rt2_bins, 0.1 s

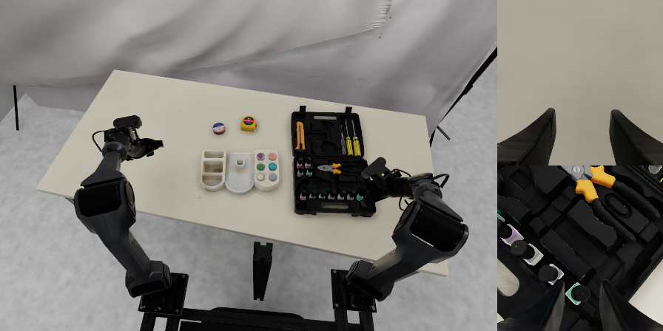R 301 -362 82, 42 28 -86, 62 -79 4, 26. L 415 386 136, 36 9 -93, 24 -97 0, 39. Camera -132 15 962, 51 1 -86, 0 -100 -2

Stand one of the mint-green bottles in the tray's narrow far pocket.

0 128 128 128 133 133 128 191 128 128 128 128 128 128 153
